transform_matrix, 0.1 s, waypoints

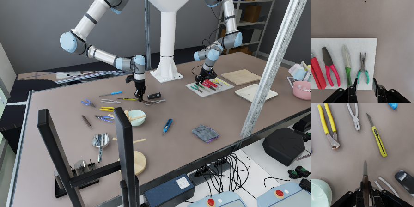R 408 -461 72, 0 -1 -100, -61 79 0, 17. L 412 87 84, -34 0 -94, 1 -100 0, 43. Camera 1445 -870 789, -74 38 -56, 45 89 0
right matrix: -0.789 -0.615 -0.001 0.408 -0.615 0.789 -0.005 -0.461 0.004 -0.004 -1.000 0.072; gripper: 0.017
left matrix: 0.941 0.009 -0.338 0.412 0.009 -1.000 -0.003 0.087 -0.338 -0.001 -0.941 0.084; gripper: 0.043

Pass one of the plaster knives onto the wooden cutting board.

right matrix: -0.792 -0.610 0.002 0.406 -0.610 0.792 -0.006 -0.319 0.001 -0.006 -1.000 0.074; gripper: 0.000
left matrix: 0.940 0.012 -0.340 0.412 0.012 -1.000 -0.003 0.087 -0.340 -0.001 -0.940 0.083
